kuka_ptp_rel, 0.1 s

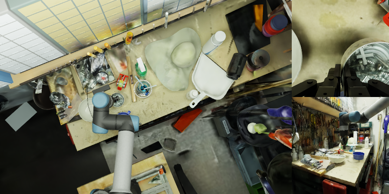R joints -205 -77 101 -114 -91 -26, 556 -122 102, 0 -2 -100, 1 -100 2, 4. Camera 411 -288 1550, 7 -2 -100, -38 -93 0

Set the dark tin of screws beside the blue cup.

PTP_REL {A1 0.00, A2 0.08, A3 -0.05, A4 -0.06, A5 0.00, A6 0.00}
GRIP(0.0)
